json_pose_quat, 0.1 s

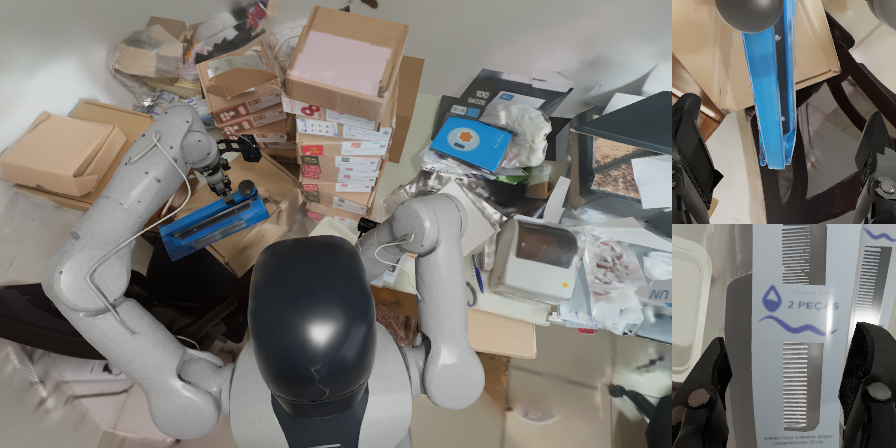R 339 -160 116, 38 -28 -88, -46 -88 8, 69. L 476 213 410, 1 -3 -100, -94 -35 0, 85. Camera 24 -40 1273, 35 -2 -94, -9 -100 -1
{"right": {"position": [0.339, -0.160, 0.116], "rotation": [0.095, 0.945, -0.222, 0.221], "gripper": 0.069}, "left": {"position": [0.476, 0.213, 0.410], "rotation": [0.010, 0.820, -0.571, 0.016], "gripper": 0.085}}

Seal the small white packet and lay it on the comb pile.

{"right": {"position": [0.342, -0.181, 0.101], "rotation": [0.100, 0.941, -0.240, 0.215], "gripper": 0.055}, "left": {"position": [0.465, 0.226, 0.430], "rotation": [0.008, 0.822, -0.569, 0.018]}}
